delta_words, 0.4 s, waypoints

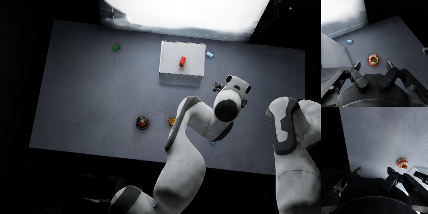R 496 1157 272, -5 91 42, -99 -1 -11, 85. L 286 1170 319, 26 87 42, 85 0 -53, 85. Camera 1308, 0 98 21, 100 0 0

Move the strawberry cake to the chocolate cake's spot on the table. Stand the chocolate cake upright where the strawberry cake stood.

done
